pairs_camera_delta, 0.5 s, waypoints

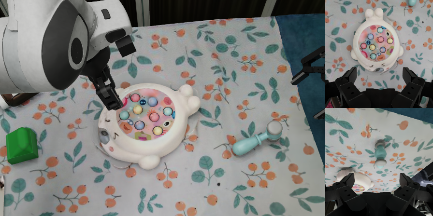R 314 -20 776, -57 57 60, 36 82 -44, 85. L -103 -42 707, 19 42 89, 36 81 -46, 85. Camera 834, 0 -46 -89

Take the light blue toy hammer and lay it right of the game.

R: position x=+1 y=+1 z=-5 rotation rx=+0.0 ry=+0.4 rz=-0.3 grip=+1 | L: position x=+0 y=+0 z=-1 rotation rx=+0.0 ry=+0.0 rz=+0.1 grip=+1
